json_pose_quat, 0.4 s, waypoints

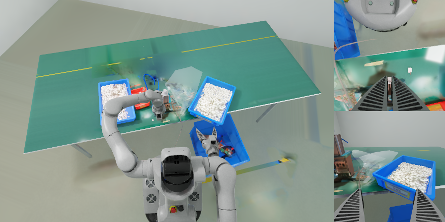R 332 -256 172, 92 1 -38, 2 -100 2, 119. L 510 77 80, 12 -2 -99, -3 100 -3, 8. Camera -187 48 1417, 48 -2 -87, -5 -100 -1
{"right": {"position": [0.332, -0.256, 0.172], "rotation": [0.002, 0.831, 0.013, 0.556], "gripper": 0.119}, "left": {"position": [0.510, 0.077, 0.080], "rotation": [0.062, -0.014, 0.998, -0.012], "gripper": 0.008}}

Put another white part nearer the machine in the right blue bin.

{"left": {"position": [0.534, -0.082, 0.114], "rotation": [0.156, 0.092, 0.983, -0.037], "gripper": 0.004}}
